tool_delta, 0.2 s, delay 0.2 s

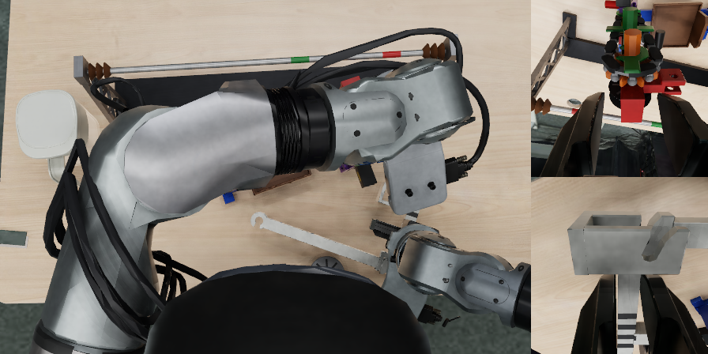R 175 766 57, 6 98 18, -94 0 33, 14. L 103 575 171, -7 97 22, -96 -1 -29, 38. Camera 821, 0 98 18, 100 0 0

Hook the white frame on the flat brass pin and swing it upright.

R532542480485507517486 L492502480503500496502
